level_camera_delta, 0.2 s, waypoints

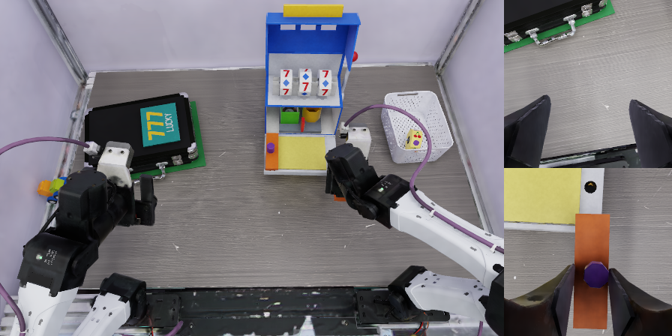R 187 832 444, 0 65 76, 100 1 -1, 33. L -255 719 346, 12 57 82, 99 0 -14, 77. Camera 970, -2 87 49, 100 2 0

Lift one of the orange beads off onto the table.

R505513477503504501489 L500500500500500500501
